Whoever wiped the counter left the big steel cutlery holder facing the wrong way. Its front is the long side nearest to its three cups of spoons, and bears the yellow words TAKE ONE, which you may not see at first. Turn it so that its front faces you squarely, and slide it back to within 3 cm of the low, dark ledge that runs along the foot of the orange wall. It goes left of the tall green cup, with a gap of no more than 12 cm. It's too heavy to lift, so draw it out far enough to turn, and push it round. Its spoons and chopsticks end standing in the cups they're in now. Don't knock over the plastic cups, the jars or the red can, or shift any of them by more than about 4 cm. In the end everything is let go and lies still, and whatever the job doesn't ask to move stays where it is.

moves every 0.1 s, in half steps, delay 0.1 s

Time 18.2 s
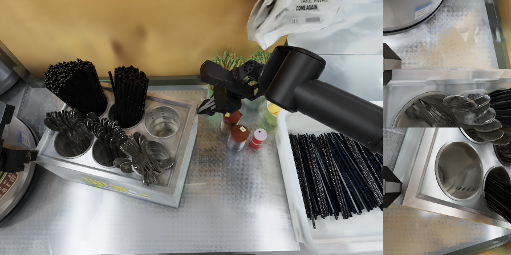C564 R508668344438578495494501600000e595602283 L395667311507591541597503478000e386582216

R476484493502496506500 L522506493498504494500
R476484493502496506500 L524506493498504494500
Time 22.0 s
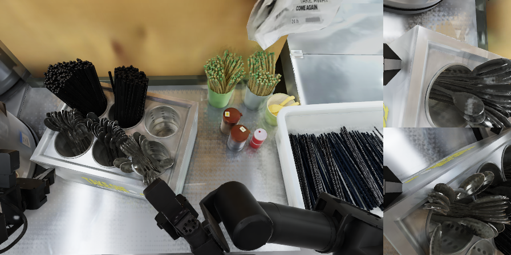C564 R480672282452574547570500571000e587643253 L406673300505575566600500491000e387575200

R509500526 L507492520
R514500537502506500500 L512488527
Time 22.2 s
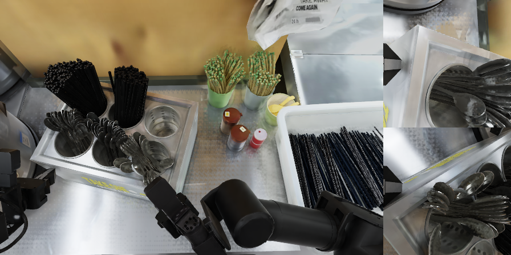C564 R480672282451574546569501572000e587643254 L406673300505576565600500492000e387575200

R519498551504508498500 L514484533506504498500
R522498561504510498500 L516484537508504498500
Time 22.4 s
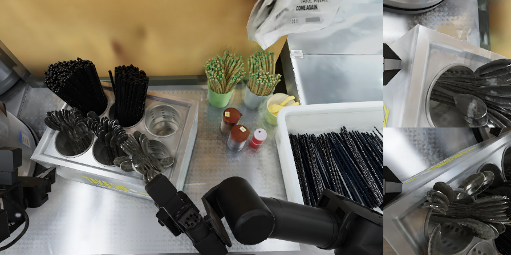C564 R480672284451574545569502572000e588642255 L406673301505576565600500492000e387576201

R522498565506510500500 L514486537508504500500
R522498565506512500500 L512486537506504500500
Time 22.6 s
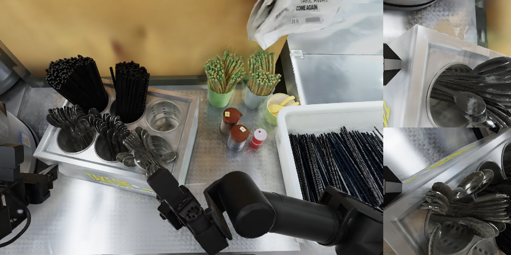C564 R481672287451574546570502572000e588641256 L408673303506575566600500491000e387577203

R522496563506512500500 L512488537506504500500
R522496565504510500500 L512488535506504500500
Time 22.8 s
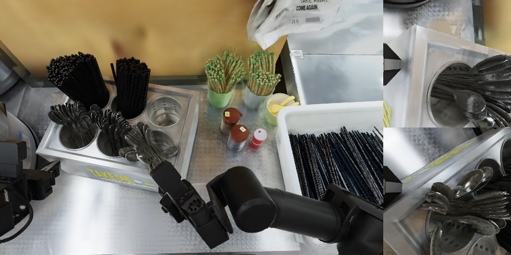C564 R482672291452574547571501570000e589640257 L408673306507575566599500489000e387578204

R522494565506510500500 L512488535
R524494567506512500500 L512488535
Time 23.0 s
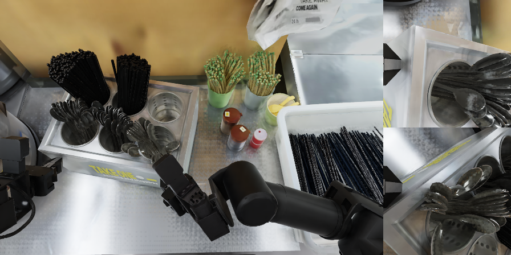C564 R483672295452574548572502569000e589640258 L409673308508574567599500488000e386579206

R522496567506512500500 L512488533504504500500
R522496565506510500500 L512488533506504500500
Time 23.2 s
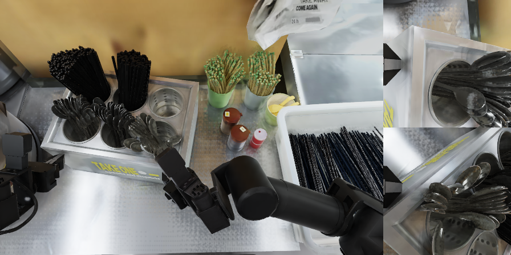C564 R484672299453573549573502568000e590639259 L410672310508574567599500488000e386580208

R522494565506510500500 L510490533506504500500
R524492567506512500500 L510490533
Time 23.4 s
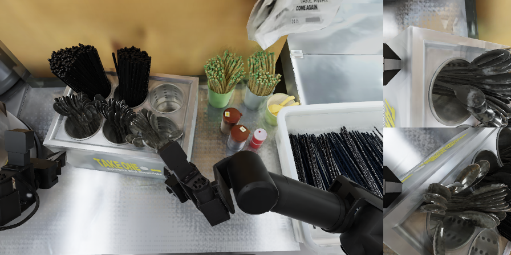C564 R485672303454573550574502567000e590638260 L411672312509574567599500487000e386581209

R522492567506512500500 L510490533
R522492567506510502500 L510490533504504500500
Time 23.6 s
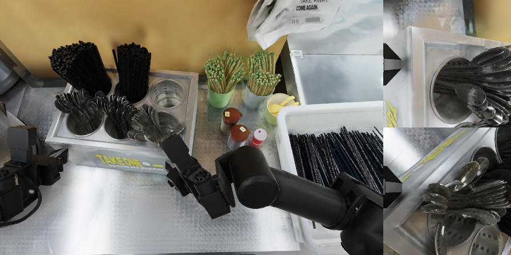C564 R486672307454573551576501566000e590637261 L412672315510573567599500486000e386582211

R522492567506510502500 L512490531504504500500
R524492567506512500500 L512488531504504500500
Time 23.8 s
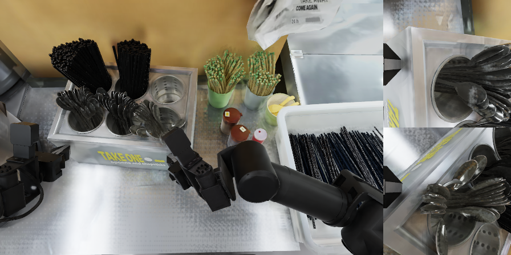C564 R487672311454573552576502565000e590636262 L413672317511573567599500485000e386583212

R522492567506512500500 L512488533
R520492565506510500500 L510490533506502500500
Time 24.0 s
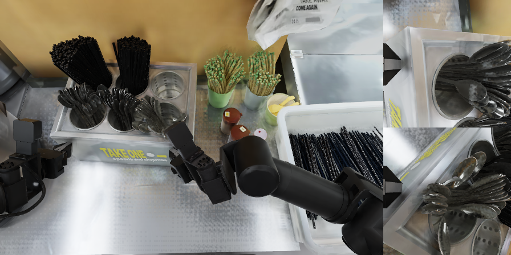C564 R488672315456572553578502563000e591635263 L414672319511573567599500483000e386584214

R520490563506510500500 L510490533506502500500
R517490559506510502500 L508490530
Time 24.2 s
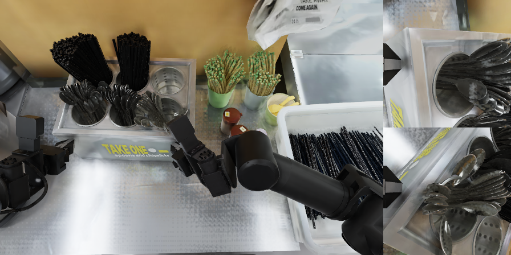C564 R489673319457572554579501562000e590634264 L415672321512572568599500483000e386585216

R515490555506508502500 L508490528504502500500
R515490545506506500500 L507490524
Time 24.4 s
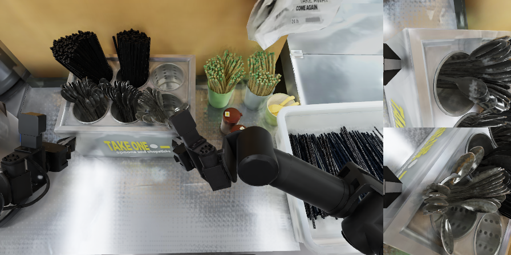C564 R490673323457572555580501561000e590634265 L416672323512572568598500482000e386586217

R514490539504506500500 L505490520
R512490529504506500500 L503490516
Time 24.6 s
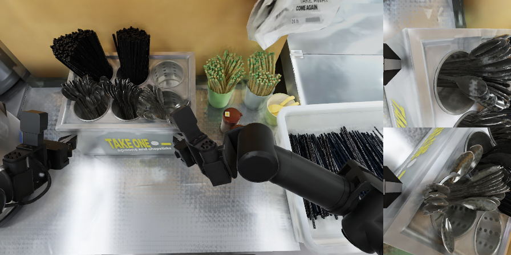C564 R490672326457572555580501560000e590633265 L416672325513572568598500482000e387587218

R509490524504504500500 L501490512
R509492520504504500500 L501490510
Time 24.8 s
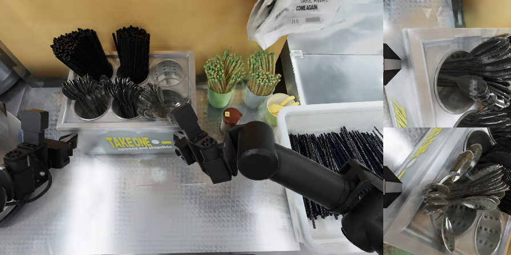C564 R491672326458572556580501560000e590633266 L417672325513572568598500482000e387587219

R509492520504504500500 L501490510
R509492520504504500500 L501490510
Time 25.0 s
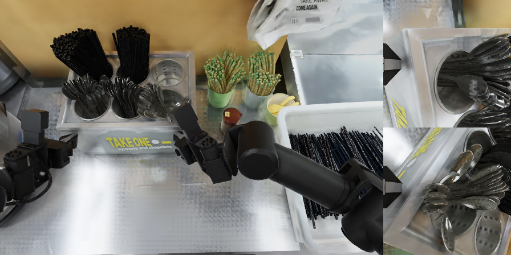C564 R491672327458572555580501560000e590633266 L417672325513572568598500482000e387587219

R509492520504504500500 L501490510
R509492518504504500500 L500490508
R509492518504504500500 L500490508
R508492508504504500500 L500490498
R510490497504504500500 L501490488
R509488475504504502500 L500490466
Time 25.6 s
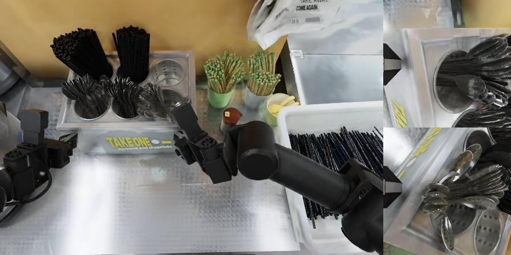C564 R491672327458571557581500559000e590633266 L417671325513571569598500482000e387586218

R503490456 L501494446502502500500
R500486436504500504540 L500488432504502500540
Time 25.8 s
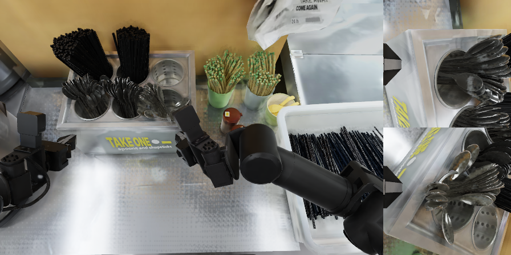C564 R492670324459570558582499558000e591634264 L417669322513570570598500482000e386585215

R500478432506500506540 L502482426504500498540
R500470428506498508540 L502474428506500498540
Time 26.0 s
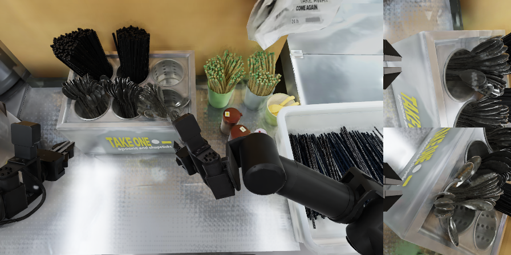C564 R492668318459568560582499558017e593636261 L417667316513568572598501481018e386581209

R500462432508498508540 L502468432508500498540
R501462446508500508540e512520465 L503466442510500497540
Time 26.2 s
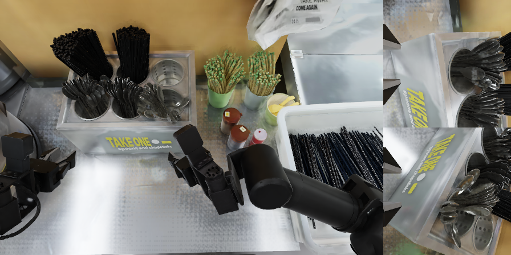C564 R492664312457565562582499558044e595637258 L417664310514565574598500481046e387577203

R499466454506498508540e508518469 L503468452508500498540
R500474468504500506534 L502478464506500498533
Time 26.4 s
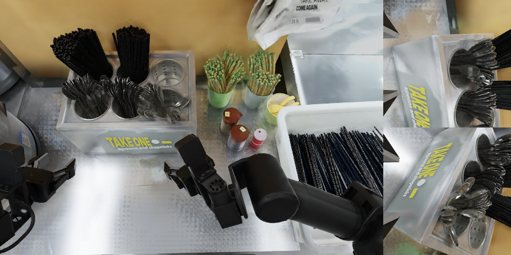C564 R492660307455562564581500558072e596639255 L417660305514562577598500481074e388573197

R503480478504500504521 L501486476504500498520
R501490490502500502510 L501496484500500500508e504484496
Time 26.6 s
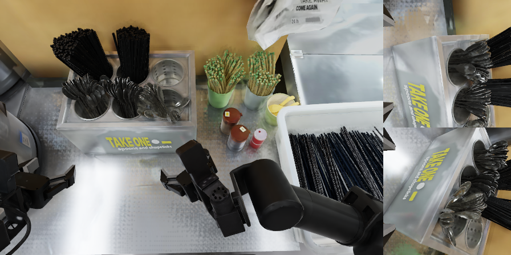C564 R492658304454561565581500558093e597640254 L417657302515560579598500481095e389571194

R502498496 L502500492e500488502
L502502496
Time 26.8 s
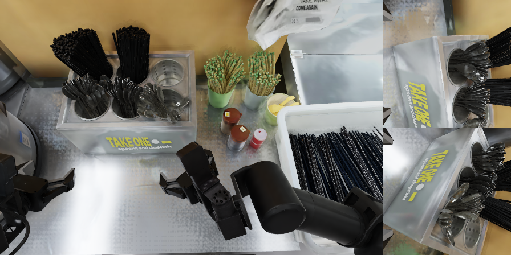C564 R492657303453560565581500558099e597640253 L417657301515560579598500481100e389570194

L500502496
L500502496
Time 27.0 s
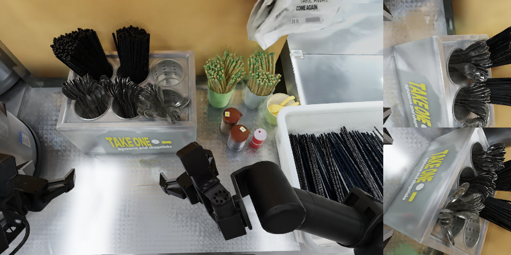C564 R492657303454560565581500558099e597640253 L417656301515560579598501481100e389569194

L500502496
L500502496
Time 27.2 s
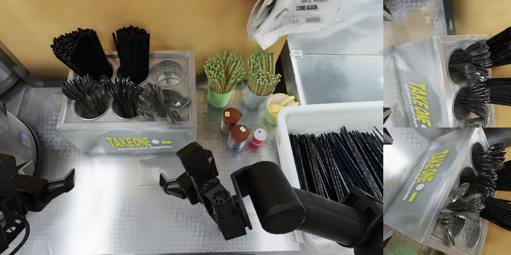C564 R492657303453560565581500558099e597640253 L417656301515560579598501481100e389569194

L500502496
hold
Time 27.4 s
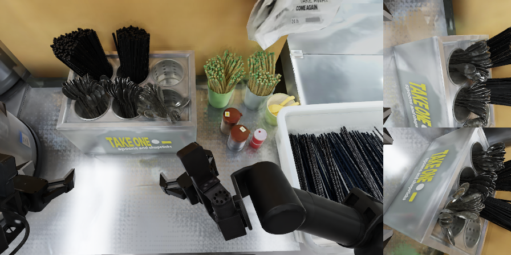C564 R492657303453560565581500558099e597640253 L417657301514560579598501481100e389569194

hold
hold
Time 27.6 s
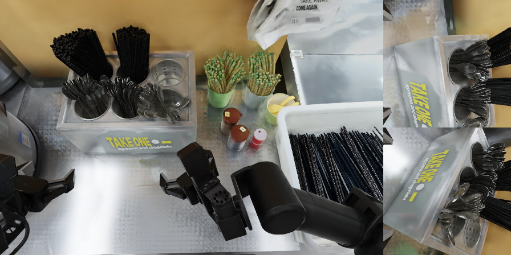C564 R492657303453560565581500558099e597640253 L417657301515560578598501481100e389569194

hold
hold
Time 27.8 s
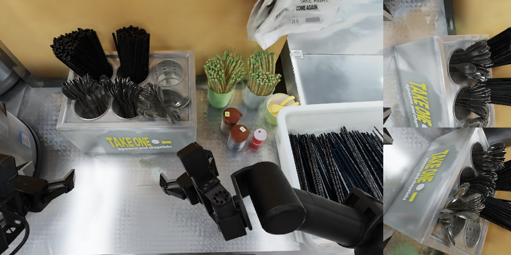C564 R492657303453560565581500558099e597640253 L417657301515560578598500481100e389569194

hold
hold
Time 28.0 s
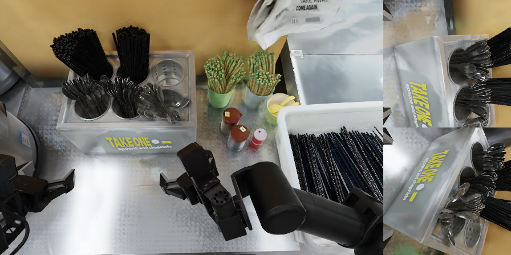C564 R492657303453560565581500558099e597640253 L417657301515560578598500481100e389569194

done
